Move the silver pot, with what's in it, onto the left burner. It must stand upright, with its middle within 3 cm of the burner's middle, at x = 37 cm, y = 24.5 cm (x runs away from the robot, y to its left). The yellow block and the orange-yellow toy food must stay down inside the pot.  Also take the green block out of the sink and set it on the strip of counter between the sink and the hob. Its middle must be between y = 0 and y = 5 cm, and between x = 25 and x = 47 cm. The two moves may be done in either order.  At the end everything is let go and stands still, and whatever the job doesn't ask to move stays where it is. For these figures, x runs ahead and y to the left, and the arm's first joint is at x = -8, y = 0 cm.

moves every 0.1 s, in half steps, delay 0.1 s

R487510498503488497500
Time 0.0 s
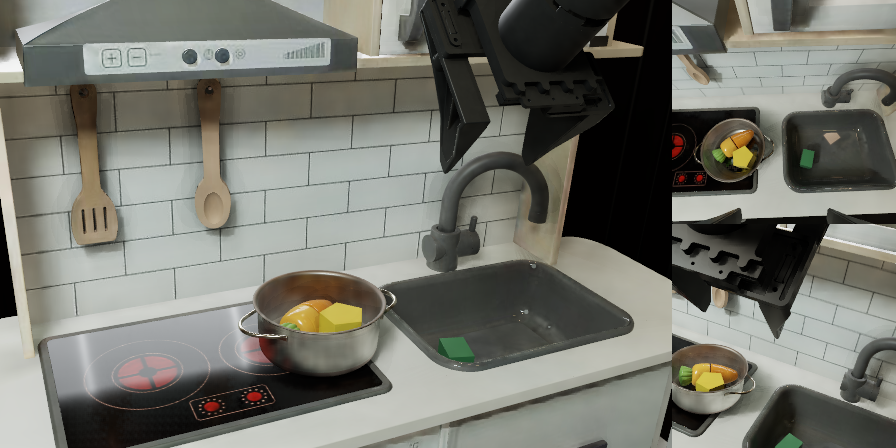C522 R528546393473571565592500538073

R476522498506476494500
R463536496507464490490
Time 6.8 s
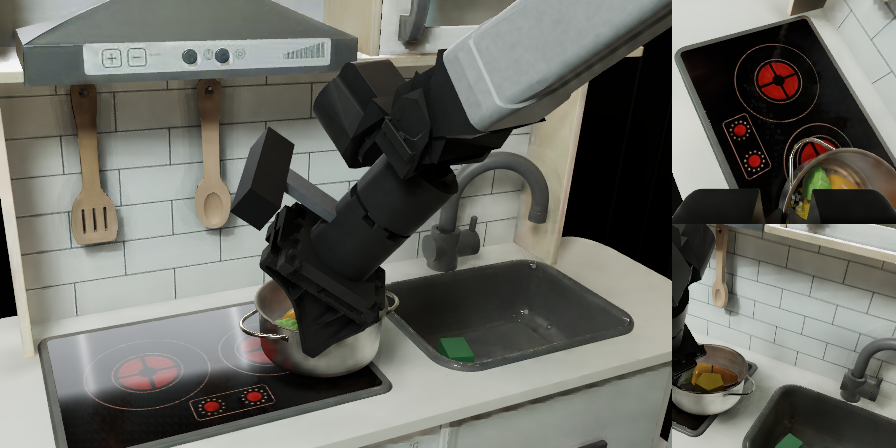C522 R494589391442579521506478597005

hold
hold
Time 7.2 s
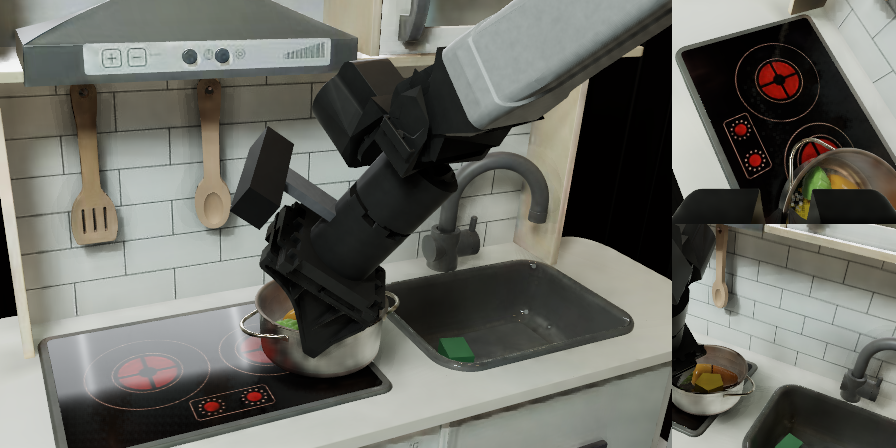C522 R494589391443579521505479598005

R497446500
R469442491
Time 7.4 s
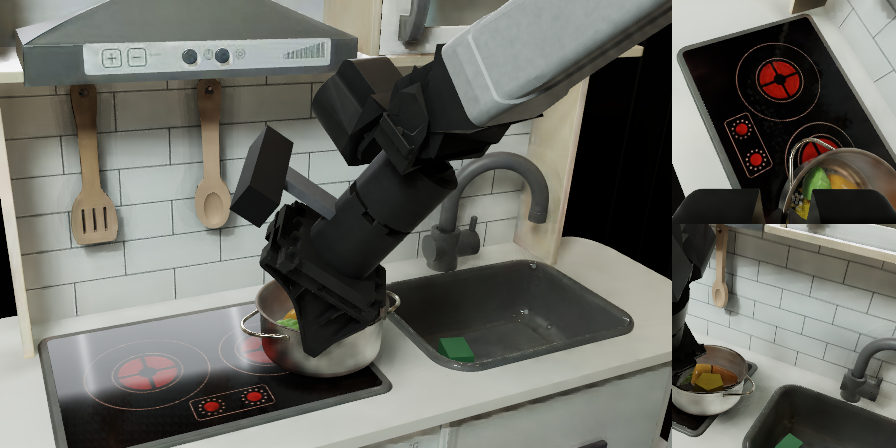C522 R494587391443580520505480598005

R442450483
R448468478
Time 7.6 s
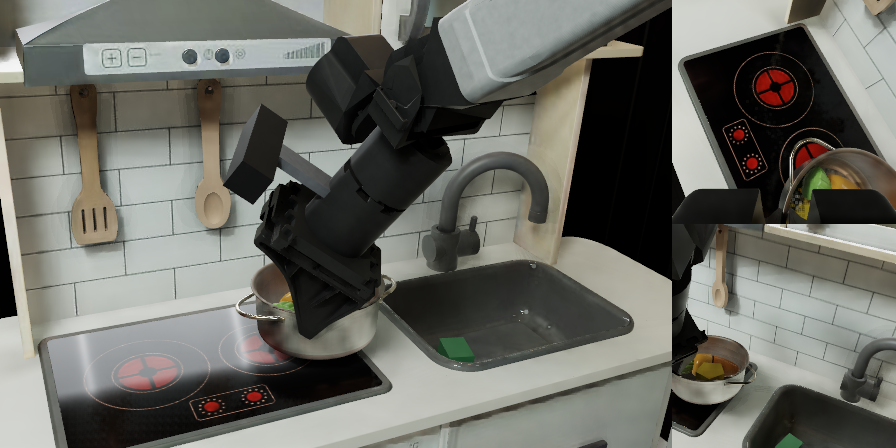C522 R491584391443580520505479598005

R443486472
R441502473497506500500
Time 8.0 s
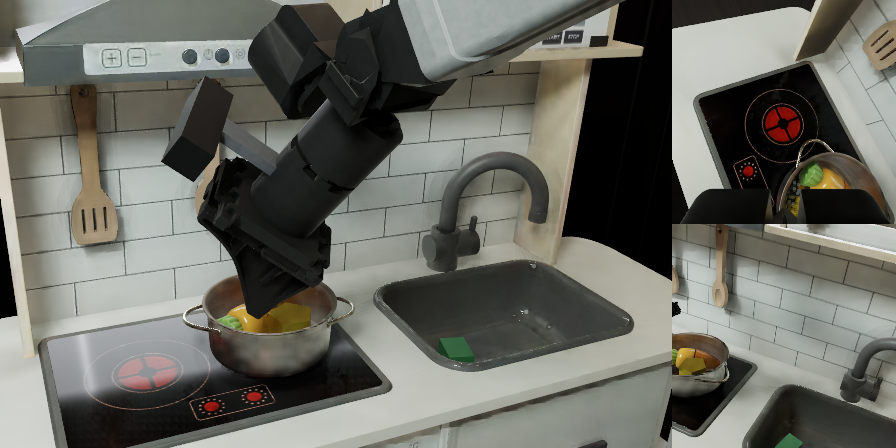C522 R481579388441578520502477597000

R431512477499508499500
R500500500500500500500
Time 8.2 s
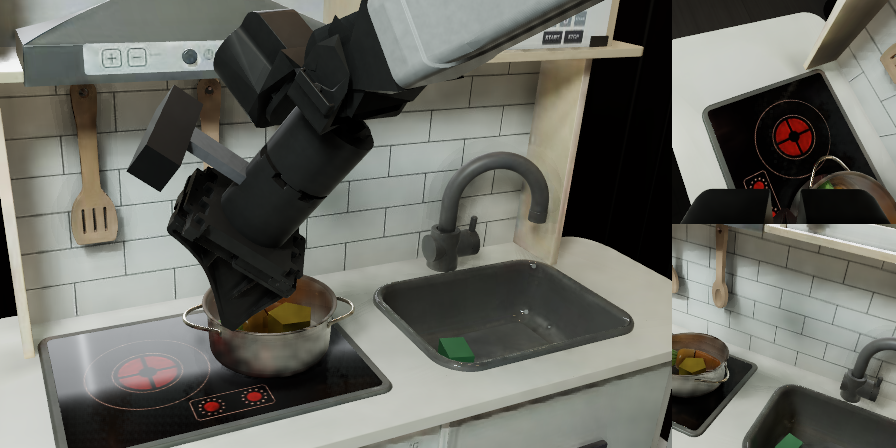C522 R476581385441579518501478598000

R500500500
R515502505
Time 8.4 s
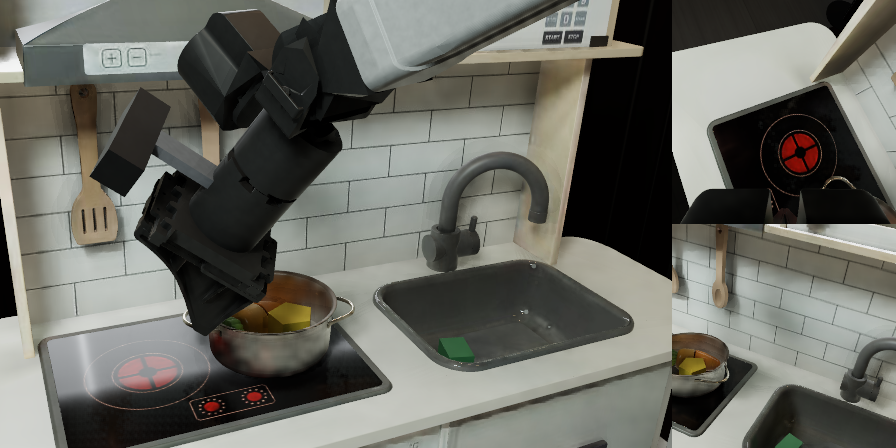C522 R473581385442579519501477597000

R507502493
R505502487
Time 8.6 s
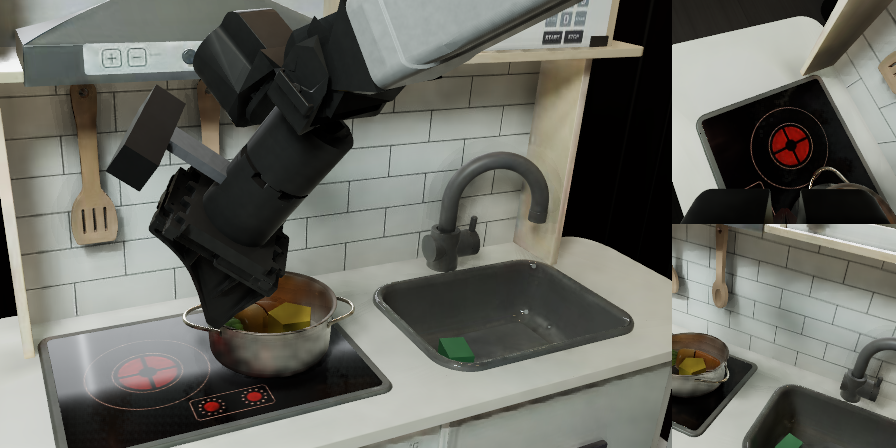C522 R474581386442579519502477597000

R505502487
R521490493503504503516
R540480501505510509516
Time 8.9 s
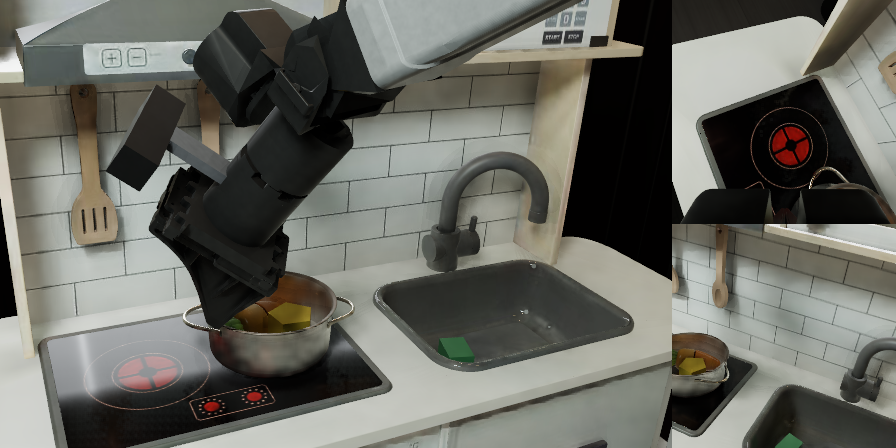C522 R474581386442579519502477597001

R556482507508516511531
R561482514512520516514
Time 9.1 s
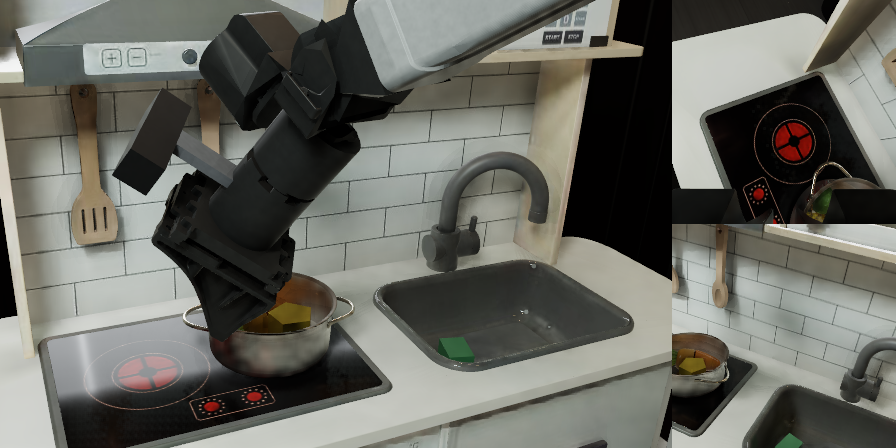C522 R478580385442579521504477597024

R539484518511518514509
R518488513508512511500
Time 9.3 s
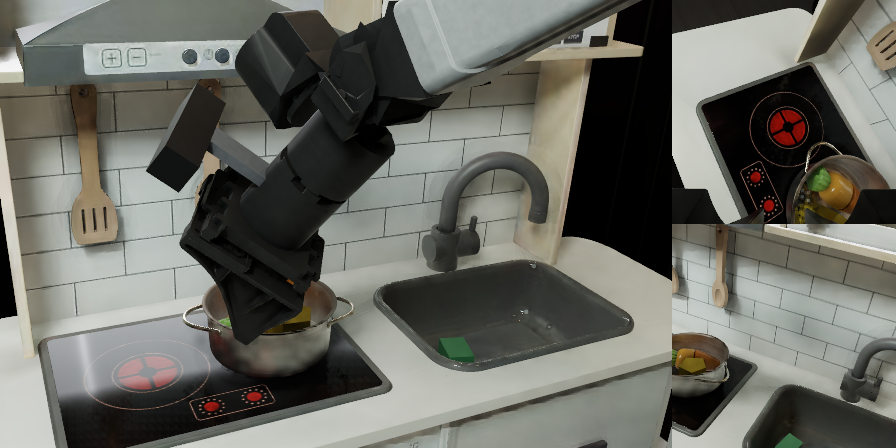C522 R482580386441577524507476597034

R503488509505508509500
R504490504504506507500
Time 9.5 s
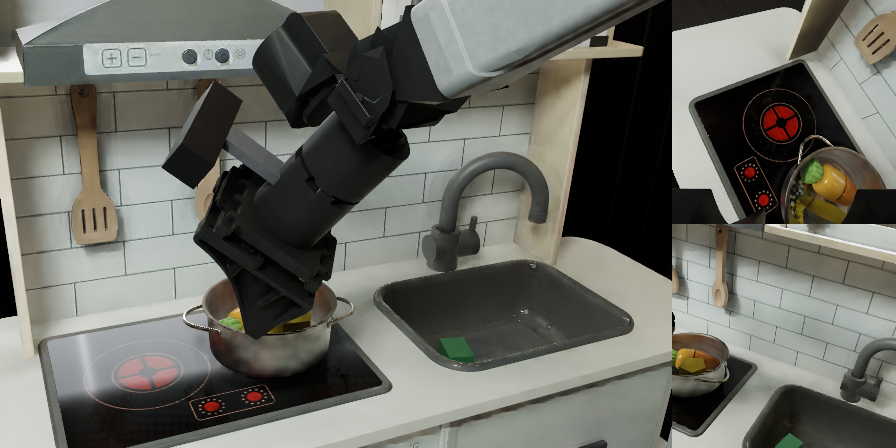C522 R482579387440575526510474596033

R507494499503506506500
R509494497501506504500
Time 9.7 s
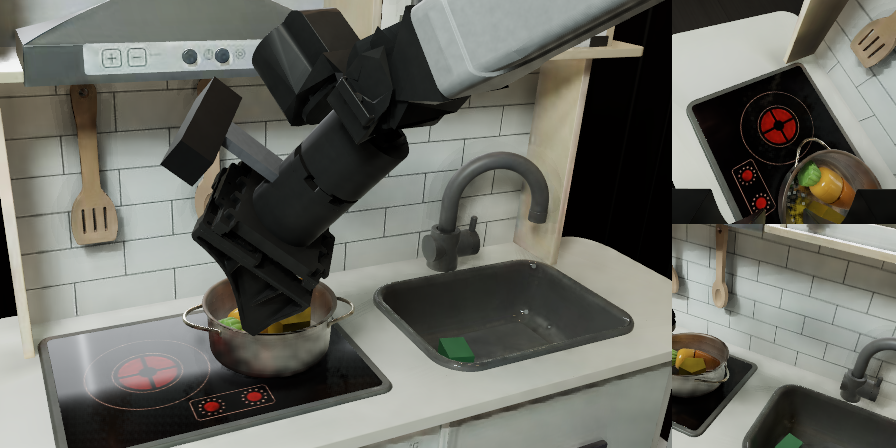C522 R482579388439575527510474596033

R506494497501504504500
R503494500
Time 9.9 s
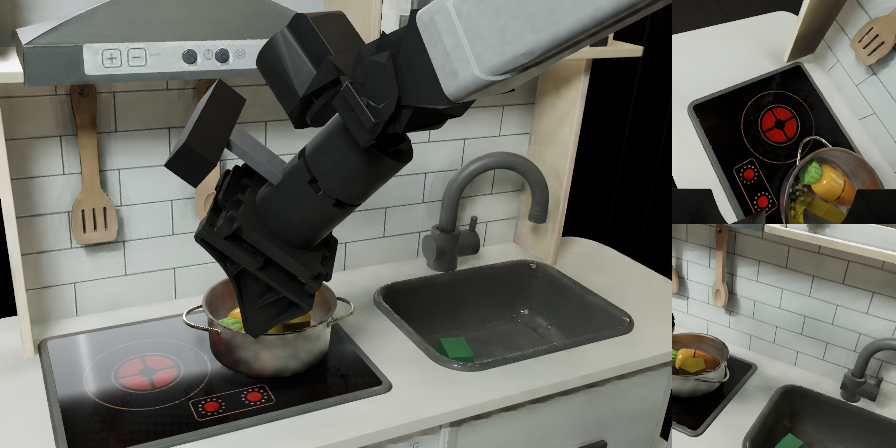C522 R483579387439574528511474596033

R501496501
hold
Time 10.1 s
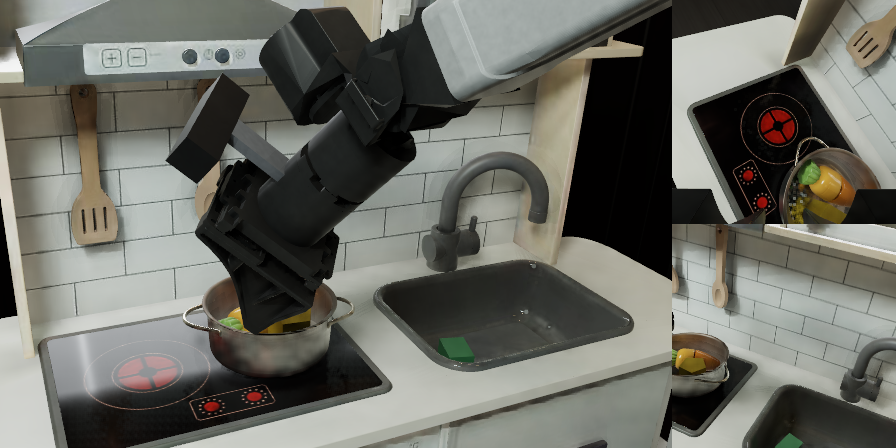C522 R482578387438573528512473596033

hold
hold
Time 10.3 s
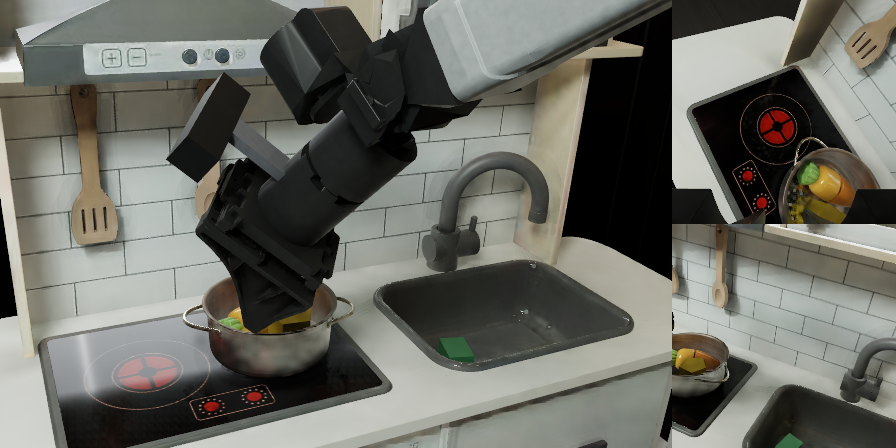C522 R482578387438573529512473596033

R501520501497500494500
R498534504495500491500
R498540504492500491500
R497550506490500490500
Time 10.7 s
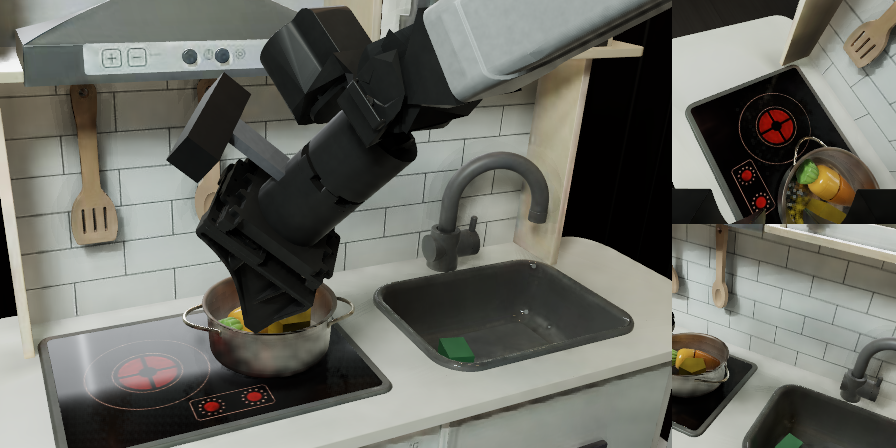C522 R483579387439574529513473596033

R494550506490500490500
R493544507492500491500
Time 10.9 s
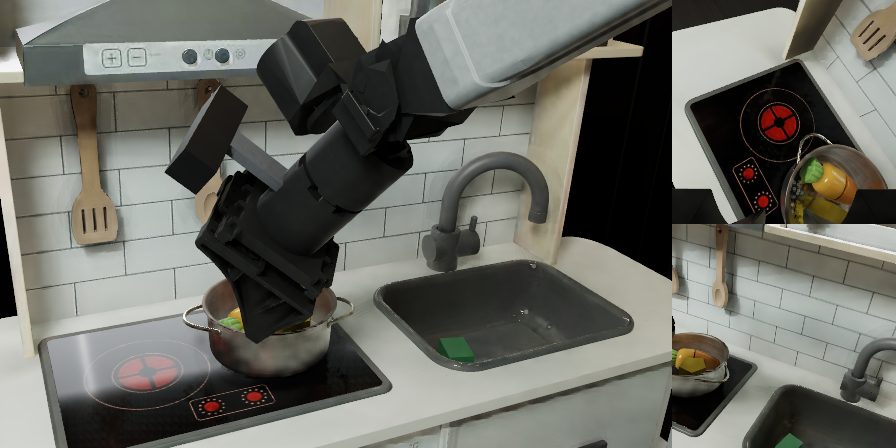C522 R483582387440576527512475596033

R491536508493498493500
R490532510494498494500
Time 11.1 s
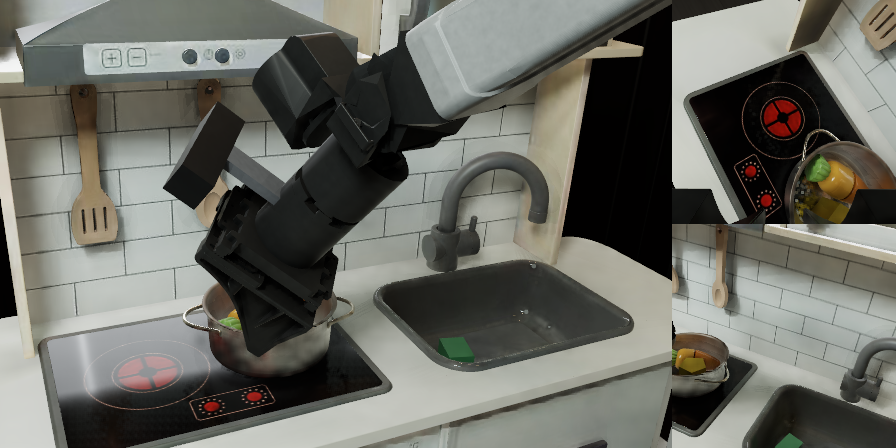C522 R483584387441577526512476596033

R488530511494498494500
R487528512496498496500
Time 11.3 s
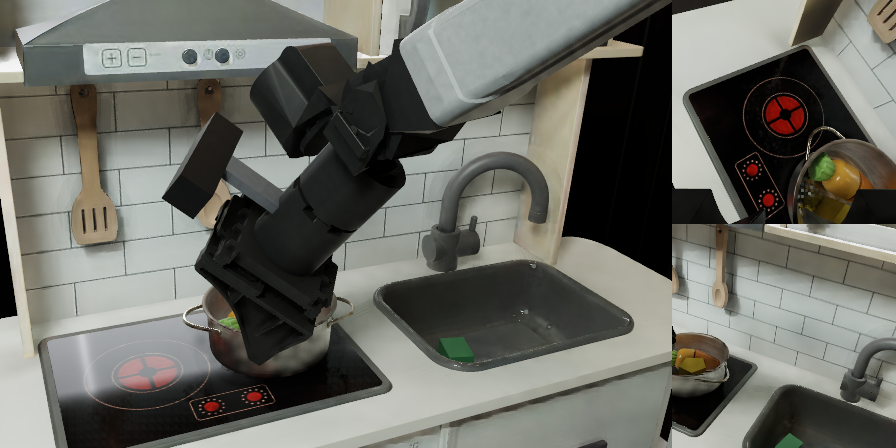C522 R483586387443578525511478597033

R486520514
R486514514
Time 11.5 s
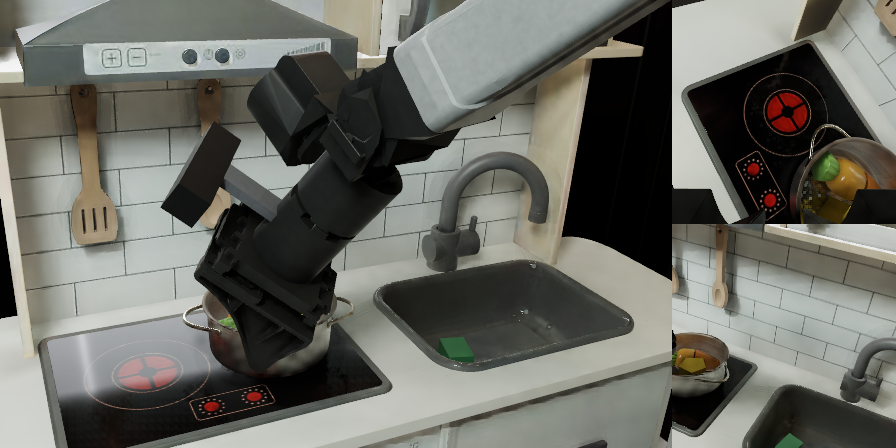C522 R484588387443579524511478597033

R486510514
R486510514
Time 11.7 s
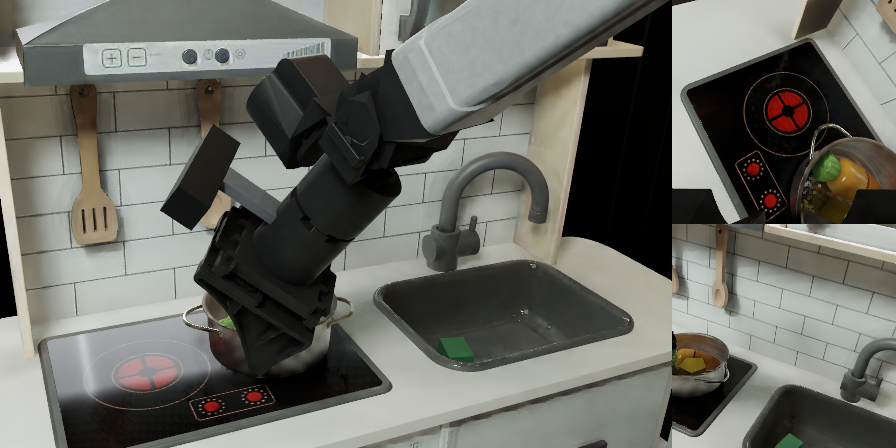C522 R483588387443579524511478597033

R486508514
R487508512
R490508510
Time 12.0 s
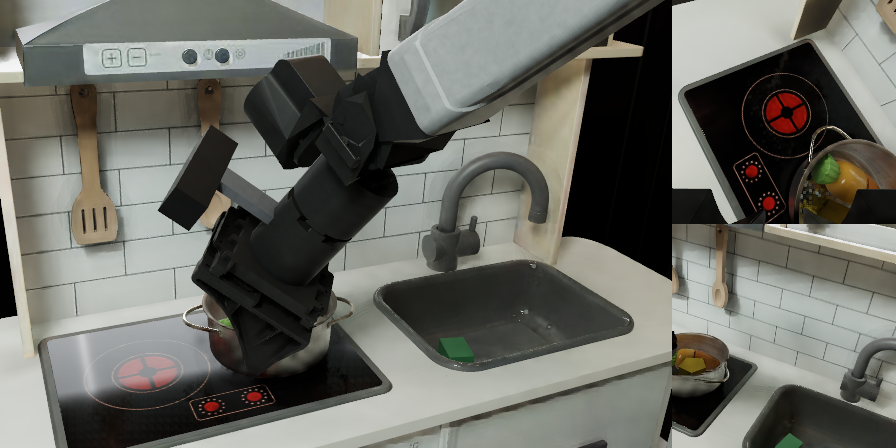C522 R483588387443579524511478597033

R496504504
R497502503
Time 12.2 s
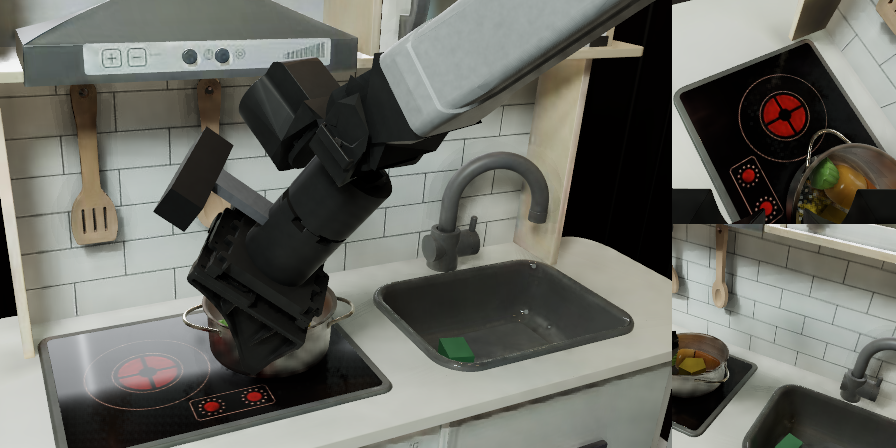C522 R482589388444579524511479597033

hold
hold
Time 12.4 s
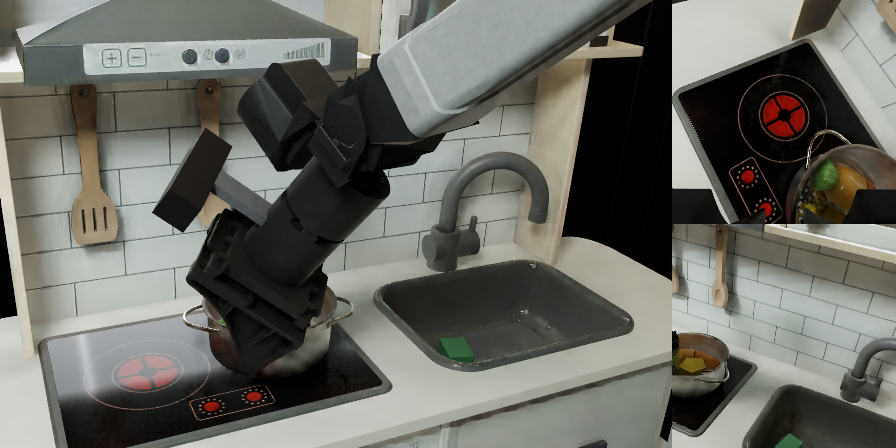C522 R482589388444579524511479597033

hold
hold
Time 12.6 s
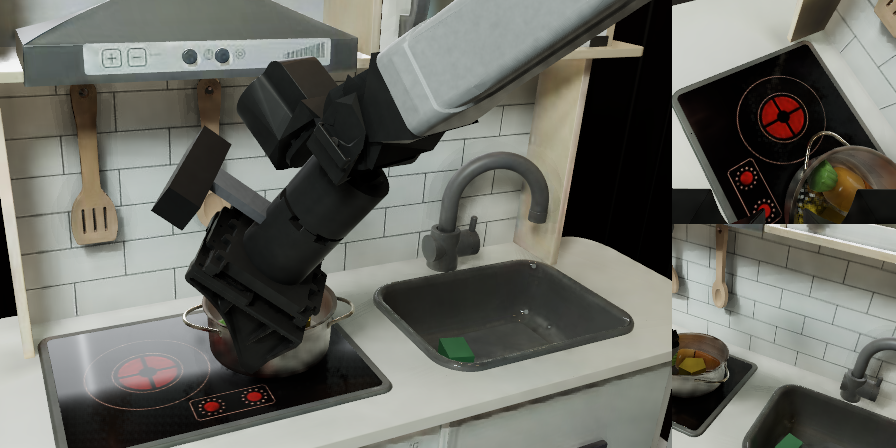C522 R482589389443579524511478597033

R498502504499500499468
R498500510500500497468
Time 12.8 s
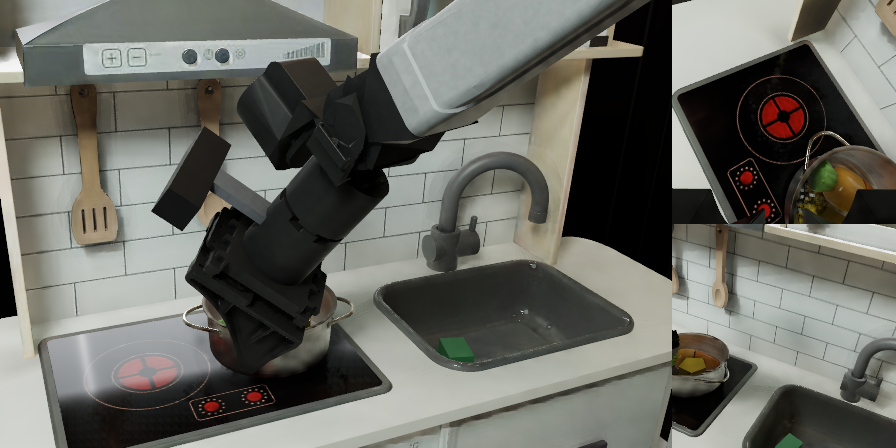C522 R482589389443579524511478597025

R498500513500500497482
R503504503
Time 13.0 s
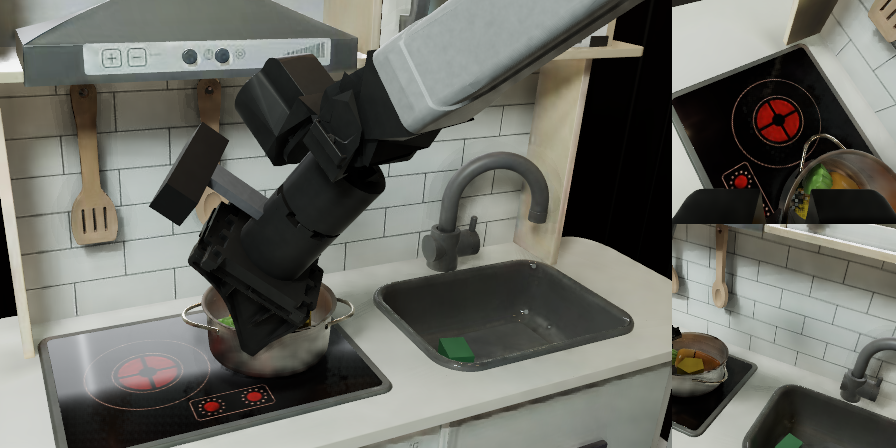C522 R481589391443578525511478597005

R506502497
R507502496
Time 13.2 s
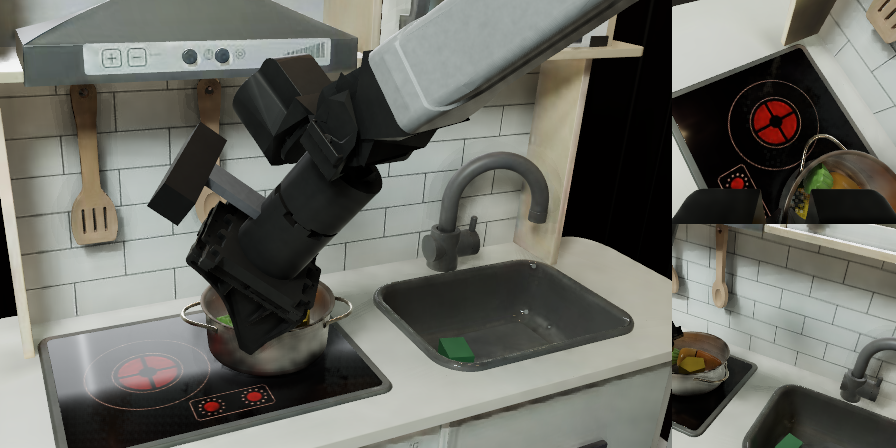C522 R480589391443578525511477597005

R506502494
R506502494
R506502494
R506502494
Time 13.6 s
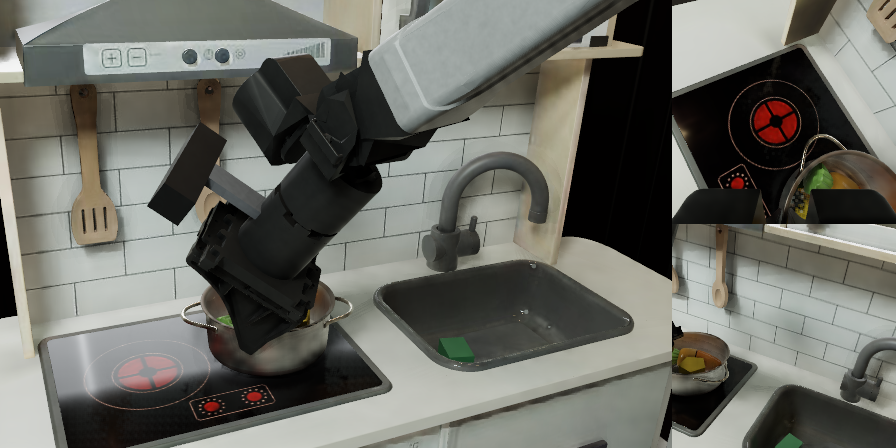C522 R480589391443579525511478597005

R506502494
R506502494
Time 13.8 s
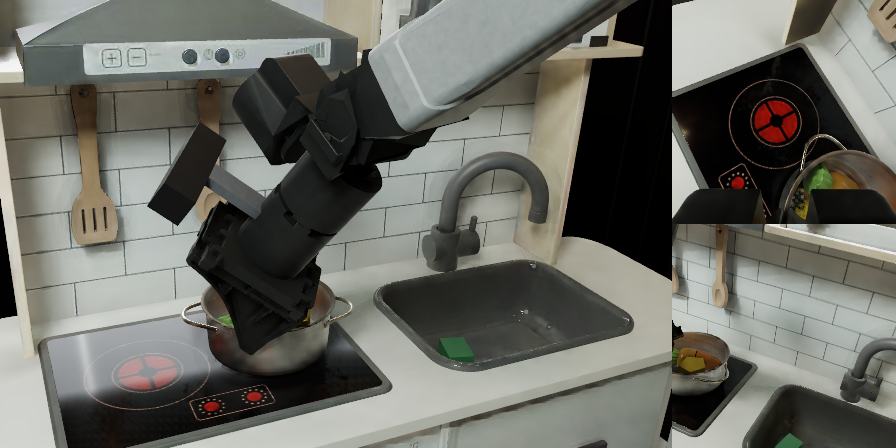C522 R481589391444579525511478597005

R504502496
R504502496
R504502496
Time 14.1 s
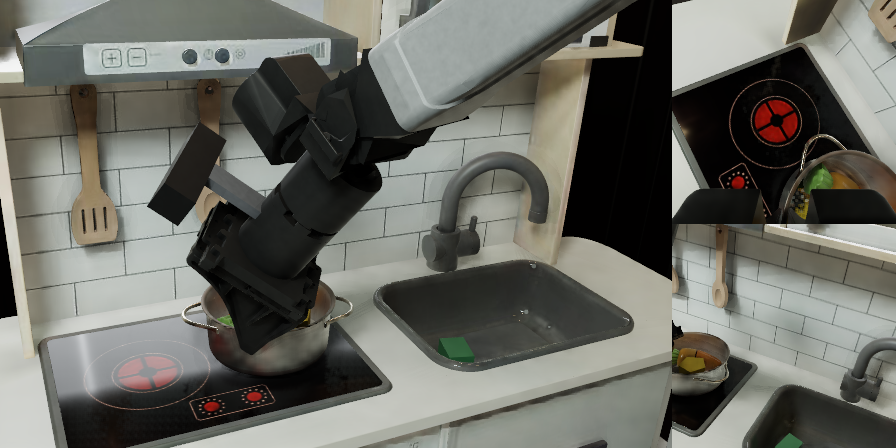C522 R481589391444579524510478597005

R504502496
R504502496
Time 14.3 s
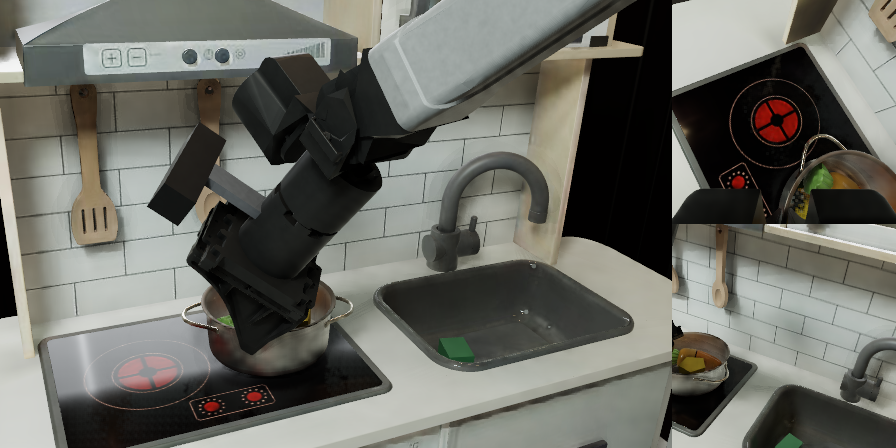C522 R481589391444579524510478597005

R504502496
R504502496
R504502496
R504502496
R504502496
R504502496
R503502497
R503502497
R503502497
R503502497
hold
R502476496
R502450496
R472444485
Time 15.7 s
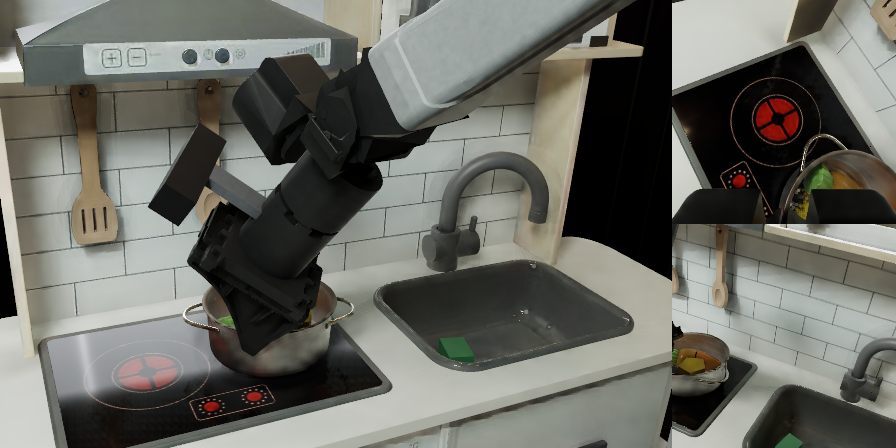C522 R481589390445580523510479597005

R438440482
R407446481508502509496
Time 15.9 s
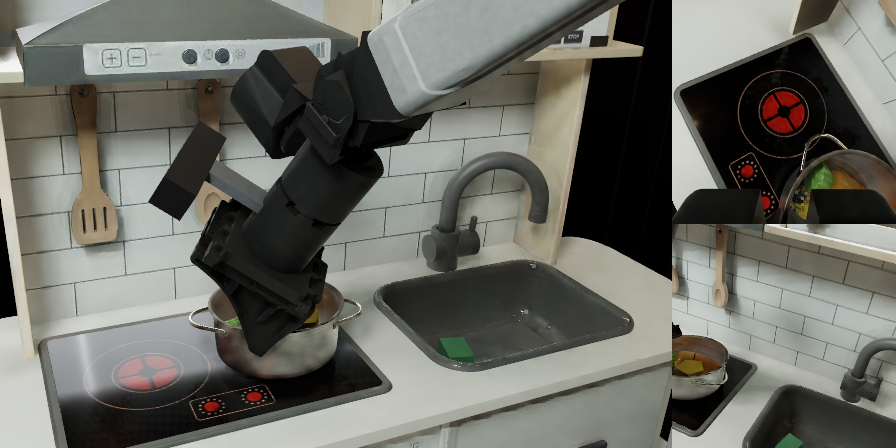C522 R482587388448583521510482598005

R386458479510500513496
R403474494510502513496
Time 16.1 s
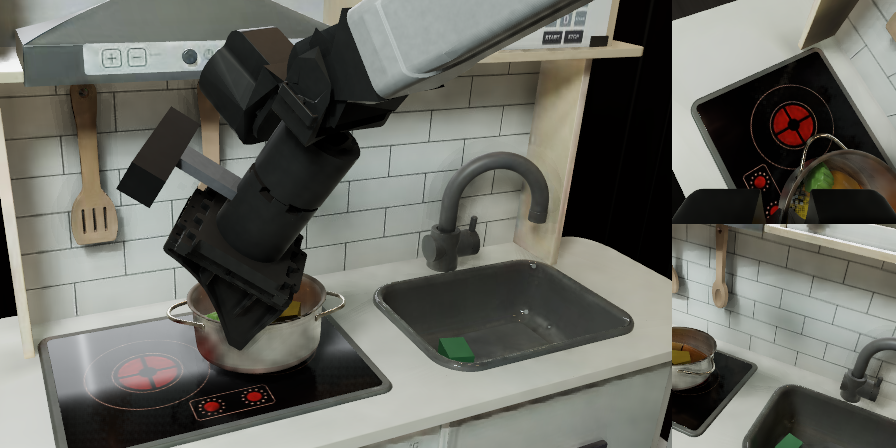C522 R477583385448583520509482598005

R412490498508506509496
R418492501508508509496
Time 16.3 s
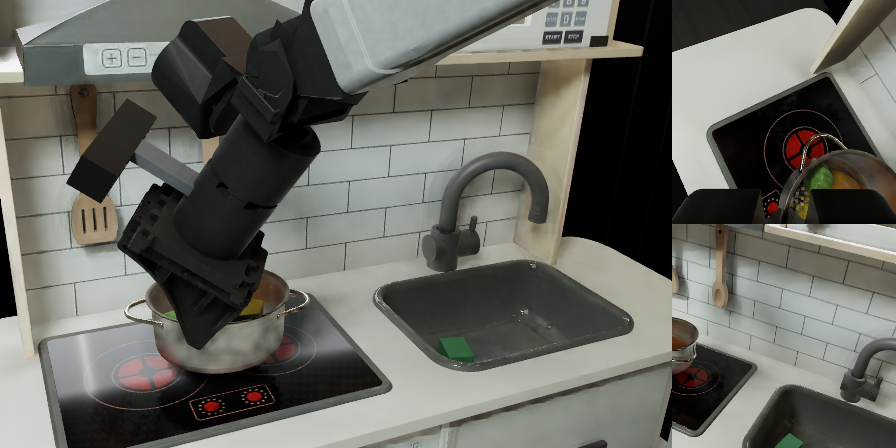C522 R470583381447583519508482598005

R415486504510506510496
R414484502511504514496
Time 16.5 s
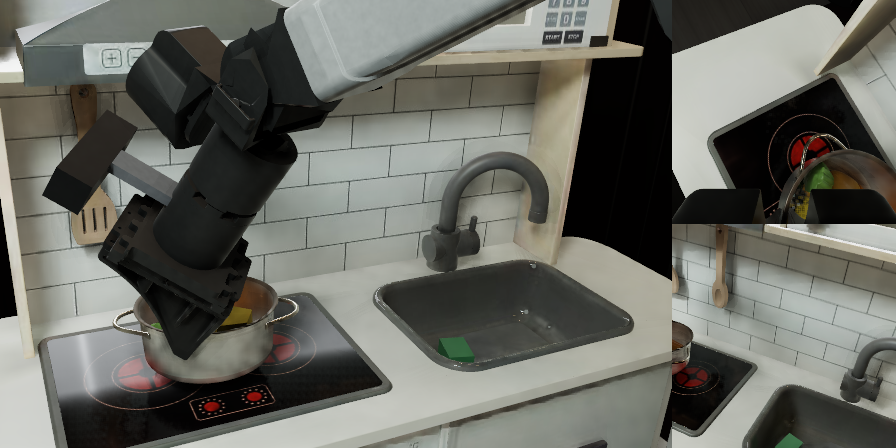C522 R467584381449584520509482598005

R422488505511504514496
R439490511510504513496
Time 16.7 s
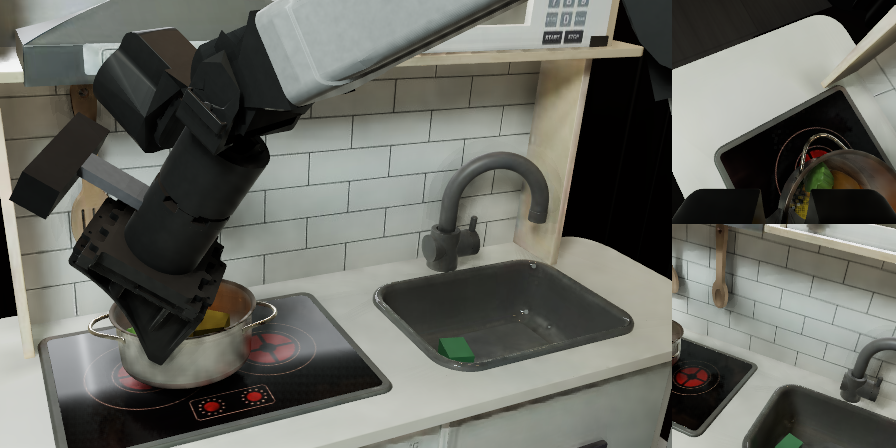C522 R463585379449584520509482598005

R447496517511502514496
R450496520511502514496
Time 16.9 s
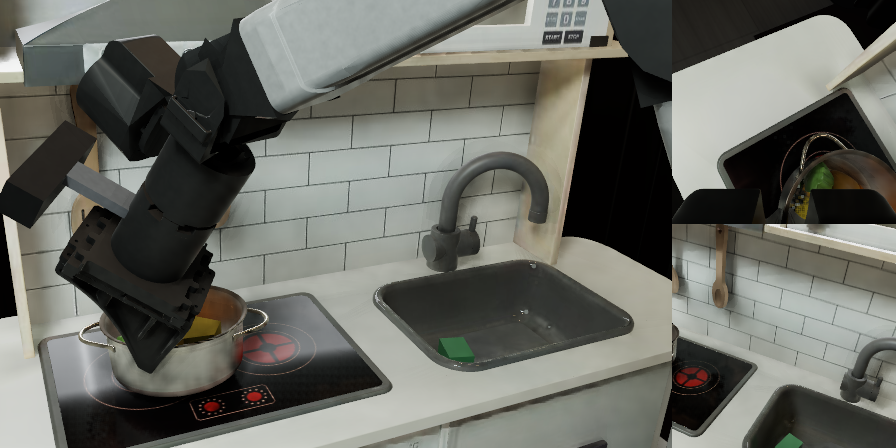C522 R462586378450584520509483598005

R450496520512502516496
R450494520512500516496
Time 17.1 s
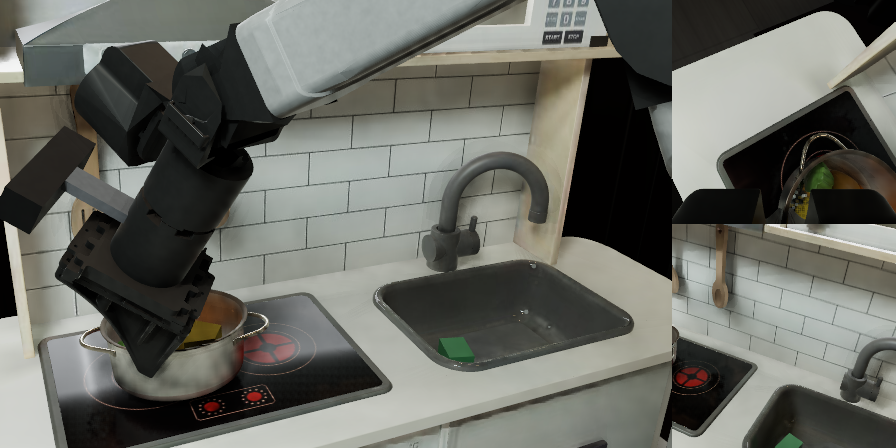C522 R462587378451585520510483598005

R449496519512500519496
R452500519511500517496
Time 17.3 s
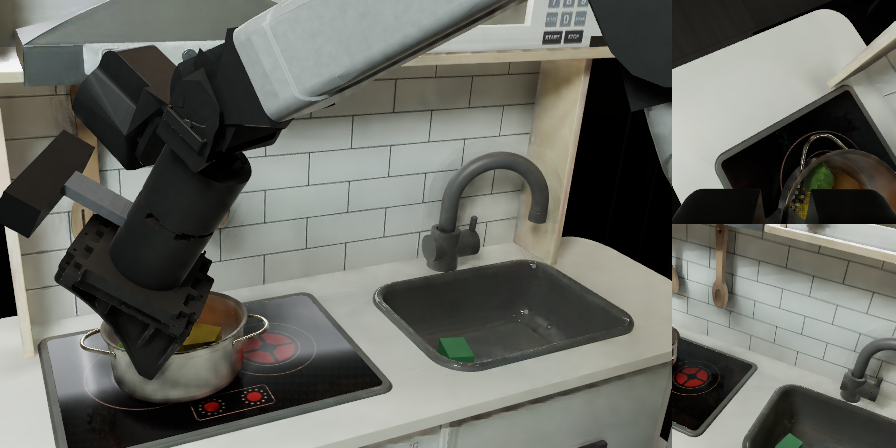C522 R462587378451585520510482598005

R453506517511500517496
R454510516512500516496
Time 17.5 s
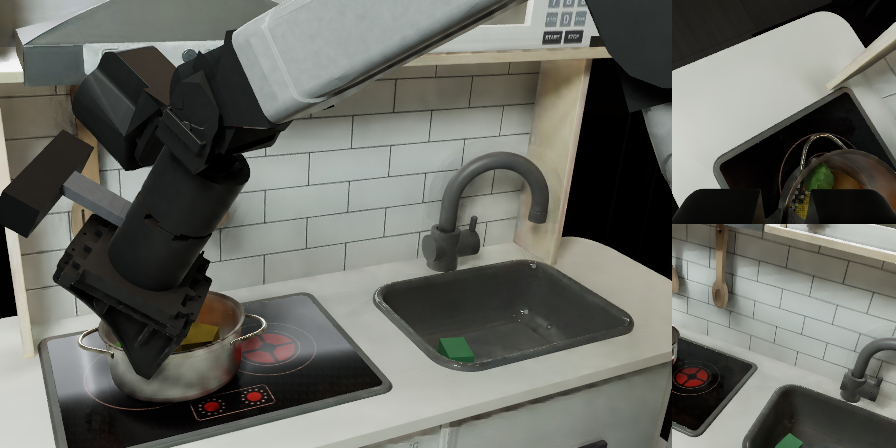C522 R461588379450584521510482598005

R457510513511500514496
R462508512510500513496
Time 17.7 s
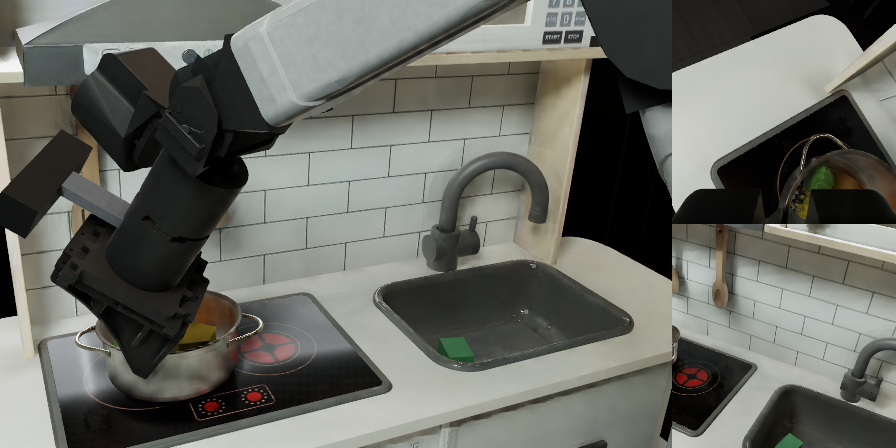C522 R461588379449583522510481598005

R464508509508500511496
R464508509507500513496
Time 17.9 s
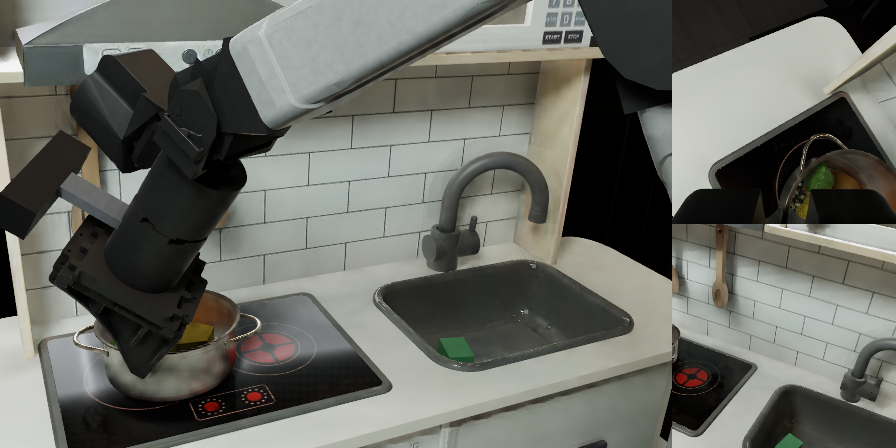C522 R460588380449583522511481598005

R466508508507498513496
R466506508508498511496
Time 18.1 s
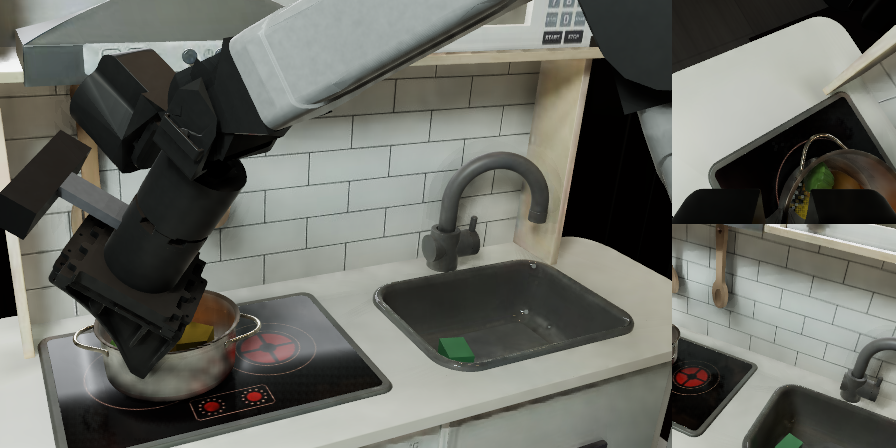C522 R460588380448583522511480597005

R469506508507498510496
R476504507505500509496
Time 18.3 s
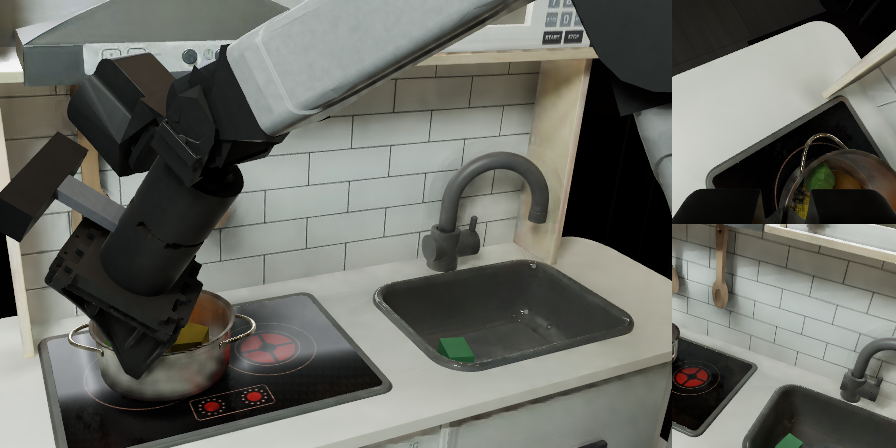C522 R458589380447581524511479597005

R483500505504500507496
R490500504
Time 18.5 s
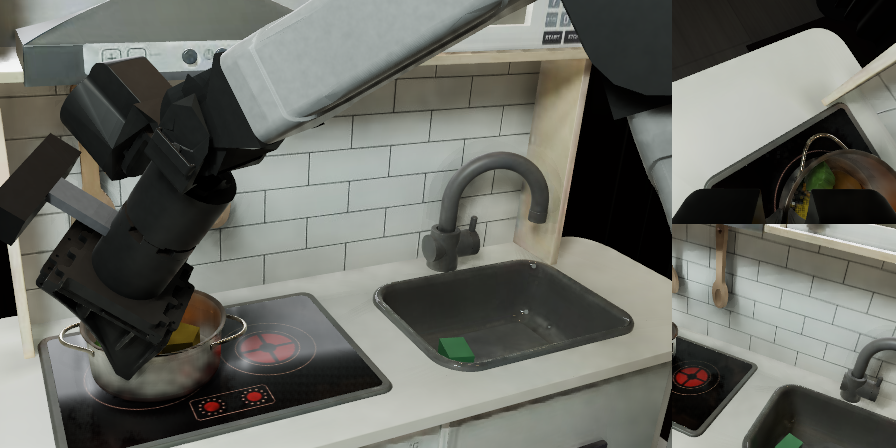C522 R457589381445580525511478597005

R496500501
hold
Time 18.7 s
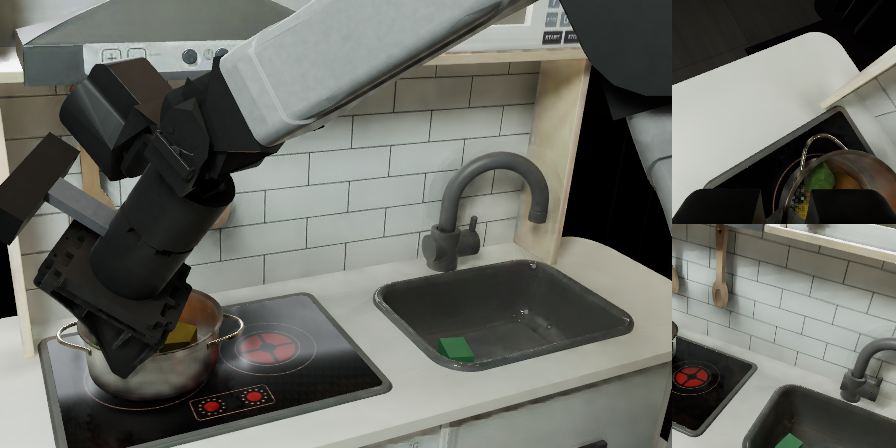C522 R456589381445580525511477597005

hold
hold
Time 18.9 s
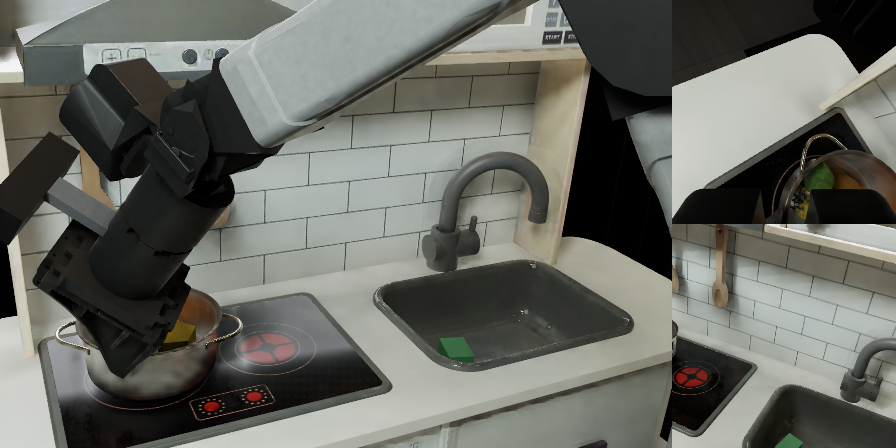C522 R456589381444579525512477597005

hold
R501498499499500499526
R501494499499500499526
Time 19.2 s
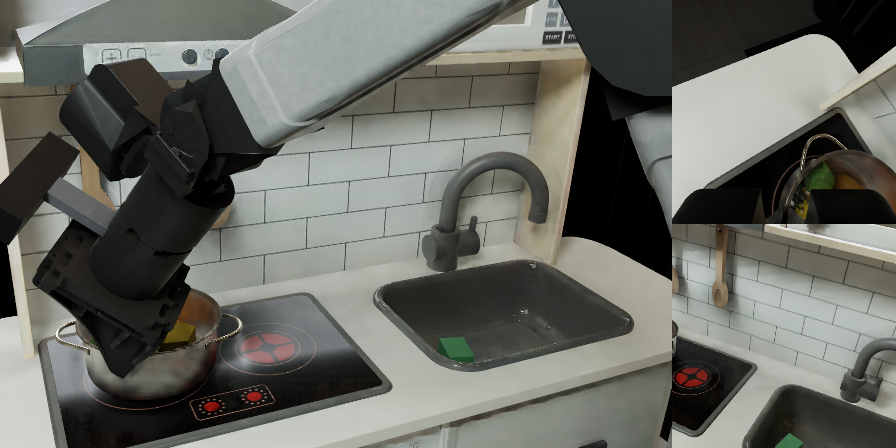C522 R456589381444579525512477597007

R514460495497498500523
R527426491497496500500
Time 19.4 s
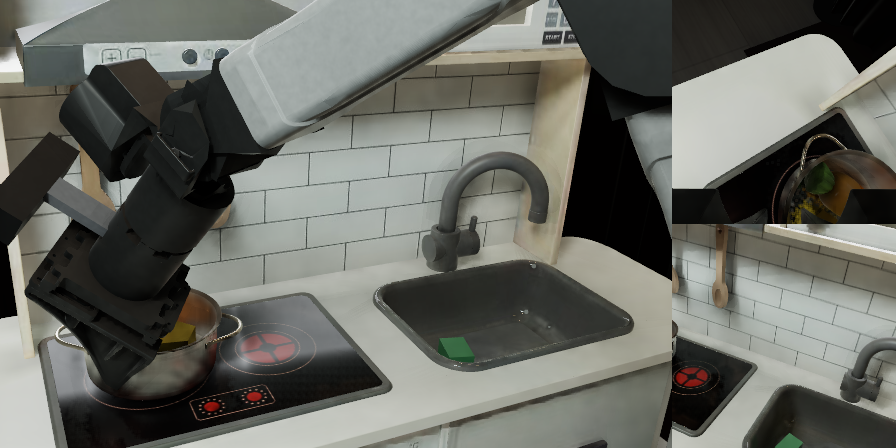C522 R456589381444579525512477597030

R564406472496494498500
R594382457497492503500
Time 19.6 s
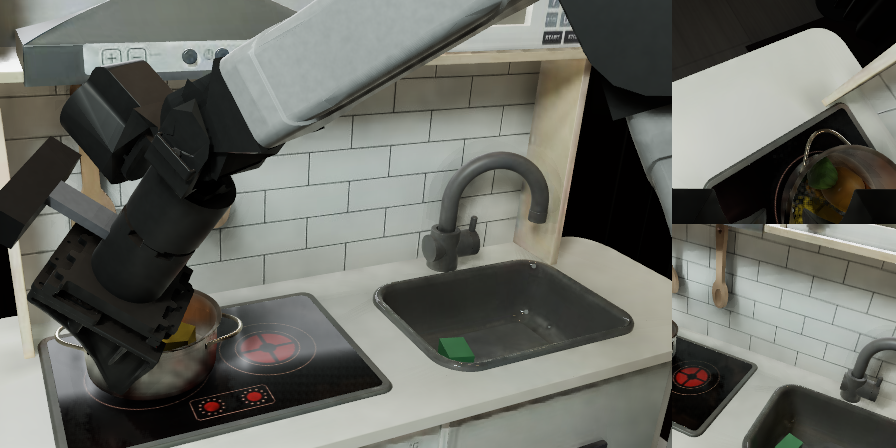C522 R458589380446581524511479597031

R619396474497488506500
R639430503496486504500
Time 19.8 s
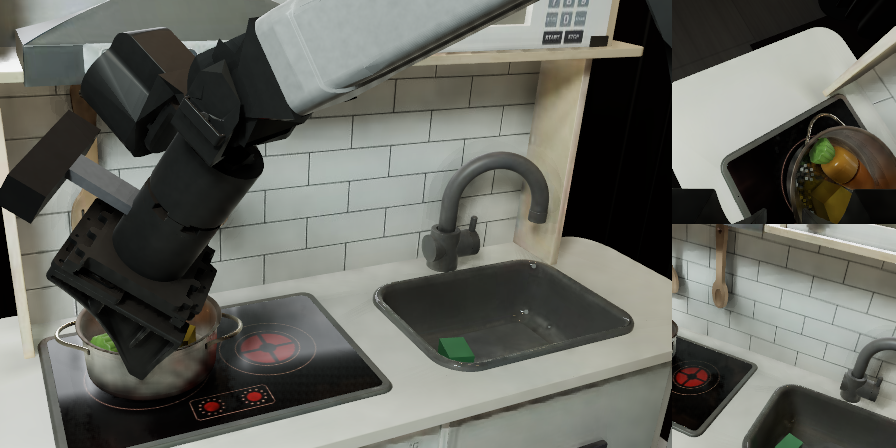C522 R464581376445580523510479597030

R642478541493484501505
R643508554490480498505
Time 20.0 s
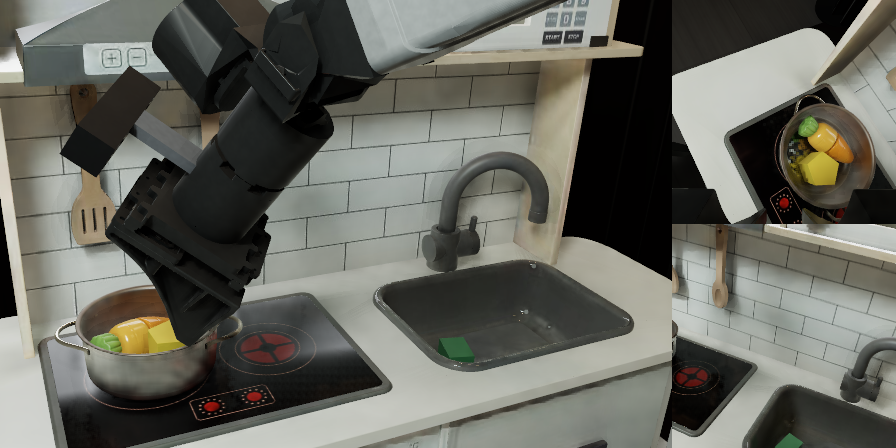C522 R477577380444580522511480597032

R632512554492474500507
R621502551493470504500
